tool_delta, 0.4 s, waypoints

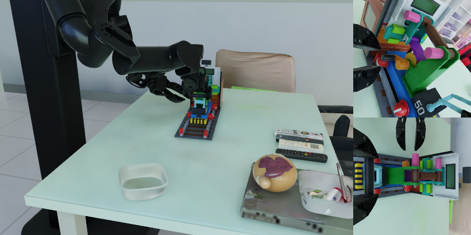R 87 418 1279, 17 64 75, 97 0 -23, 64. L 24 472 1447, 82 51 24, -18 64 -74, 29. Camera 556, 0 37 93, 100 0 0

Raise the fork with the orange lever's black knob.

R500500500500500500459 L502497528501498501499
